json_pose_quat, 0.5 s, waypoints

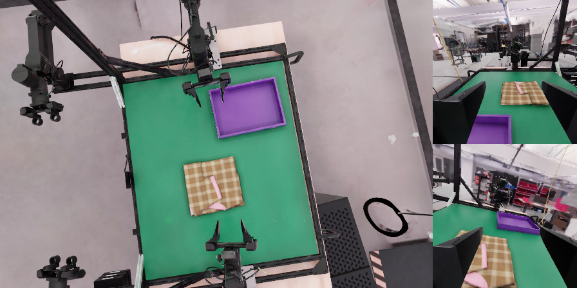R 15 -217 192, 8 100 -1, 97 -8 23, 79. L 14 222 209, 9 -100 2, -100 -9 -3, 79. Camera 5 -56 1214, 0 12 -99, 99 -15 -1
{"right": {"position": [0.015, -0.217, 0.192], "rotation": [0.411, -0.464, -0.540, -0.569], "gripper": 0.079}, "left": {"position": [0.014, 0.222, 0.209], "rotation": [0.475, 0.510, -0.480, 0.533], "gripper": 0.079}}

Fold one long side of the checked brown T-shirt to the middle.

{"right": {"position": [0.011, -0.214, 0.182], "rotation": [0.383, -0.536, -0.499, -0.563], "gripper": 0.069}}
